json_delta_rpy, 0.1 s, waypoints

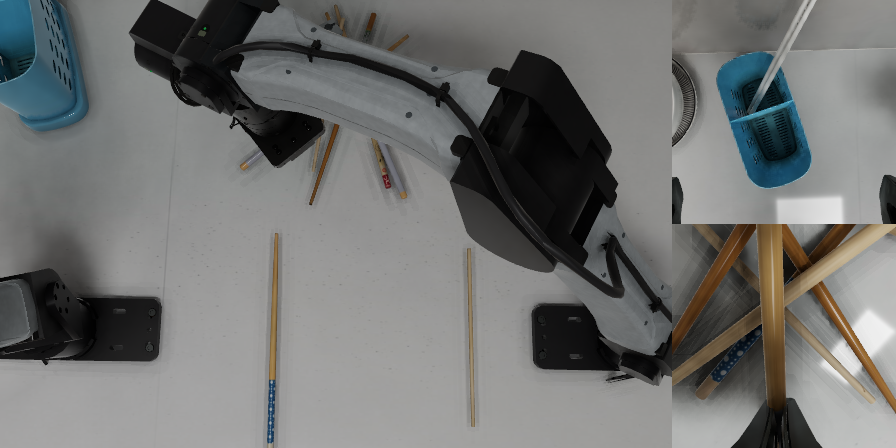R 229 70 35, 10 -13 -99, -79 -62 0, 6. L 278 352 294, 45 -2 -89, -2 -100 1, 98. Camera -2 6 712, 18 1 -98, 2 -100 -1

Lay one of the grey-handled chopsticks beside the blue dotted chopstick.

{"right": {"position": {"x": -14.4, "y": 2.8, "z": 30.0}, "rotation": {"roll": -0.4, "pitch": 0.4, "yaw": 0.0}, "grip": 0.03}, "left": {"position": {"x": -0.1, "y": 0.0, "z": 0.1}}}
